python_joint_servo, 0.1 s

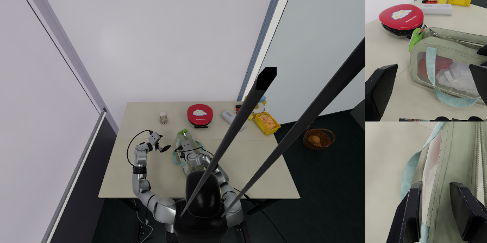R joints -69 -7 25 8 96 69 -71, 344 70 166, 64 36 -68, 49 -87 0, 27. L joints -48 54 2 12 -23 43 -63, 381 184 227, 60 -70 -39, -76 -65 0, 82. Camera -115 50 1042, 62 4 -78, 4 -100 -2
right.servo_j([-1.208, -0.128, 0.441, 0.132, 1.668, 1.197, -1.236])
right.gripper.move(0.027)
left.servo_j([-0.836, 0.940, 0.043, 0.209, -0.406, 0.756, -1.107])
left.gripper.move(0.082)

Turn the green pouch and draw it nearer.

right.servo_j([-1.191, -0.127, 0.441, 0.139, 1.599, 1.198, -1.192])
right.gripper.move(0.023)
